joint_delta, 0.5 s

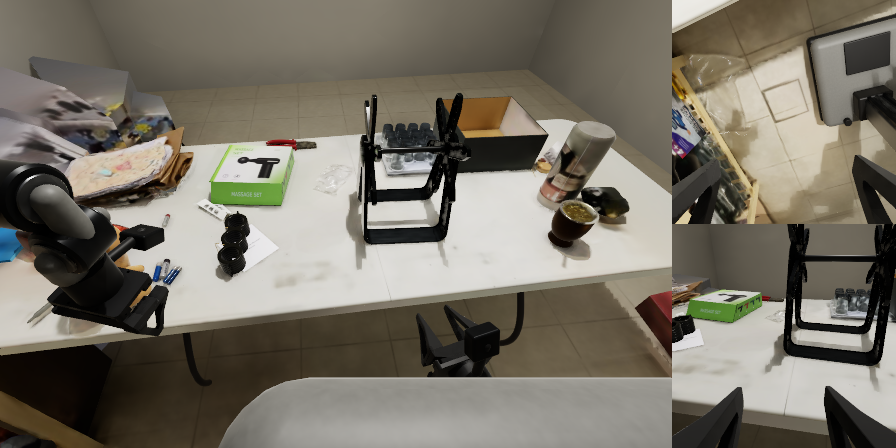R joints 58 40 -6 -137 2 -21 3, 343 -106 159, 95 31 0, 31 -95 0, 51. L joints -88 78 -106 -104 92 53 3, 294 360 235, -1 0 -100, -23 -97 0, 82. Torso joints 677. Base. Camera 61 60 679, 70 0 -72, 0 -100 0

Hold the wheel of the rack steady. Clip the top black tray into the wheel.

R500500500500500500500501 L500500500500500500500499 B525499487
